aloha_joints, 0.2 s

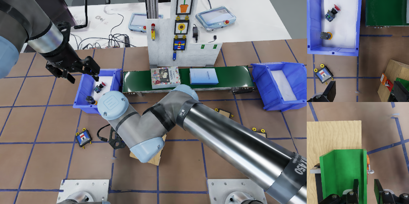R joints 132 -78 101 -114 -90 -121, 324 96 186, 0 0 -100, 30 95 1, 27. L joints -88 -87 -87 -96 88 2, 471 244 391, -1 -4 -100, 2 -100 4, 88. Camera 183 -26 814, 41 5 -91, -1 -100 -6
[-1.541, -1.519, -1.515, -1.675, 1.533, 0.029, 1.00, 2.310, -1.354, 1.758, -1.987, -1.571, -2.106, 0.31]

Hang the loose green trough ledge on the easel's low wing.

[-1.541, -1.519, -1.515, -1.675, 1.533, 0.029, 1.00, 2.309, -1.340, 1.781, -2.023, -1.572, -2.106, 0.32]
